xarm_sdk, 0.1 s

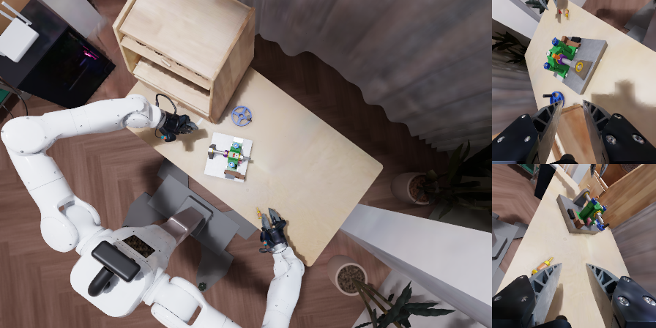R 354 -317 86, 43 69 -59, 82 -3 57, 41. L 461 154 164, 26 -58 -78, -66 48 -58, 32. Camera 429 -148 1280, 4 3 -100, 58 -81 0
right.set_servo_cartesian([354.2, -316.8, 86.0, 135.9, -35.2, 117.4])
right.set_gripper_position(407)
left.set_servo_cartesian([460.5, 154.1, 163.8, -143.3, -14.7, -137.1])
left.set_gripper_position(315)

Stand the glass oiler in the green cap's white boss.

right.set_servo_cartesian([340.2, -321.9, 73.6, 140.5, -42.2, 109.5])
right.set_gripper_position(399)
left.set_servo_cartesian([460.7, 154.1, 164.0, -143.3, -14.7, -137.1])
left.set_gripper_position(311)
